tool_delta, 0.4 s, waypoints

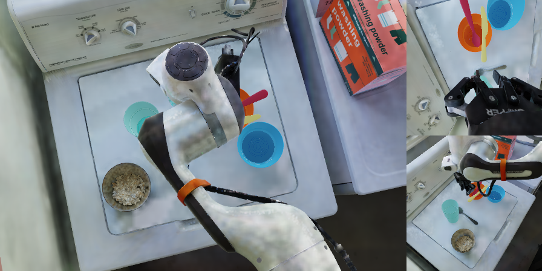R -32 1004 205, -1 100 -3, 1 -3 -100, 42. Camera 1155, 0 99 14, 100 0 0

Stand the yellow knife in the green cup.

R517509562504519495499
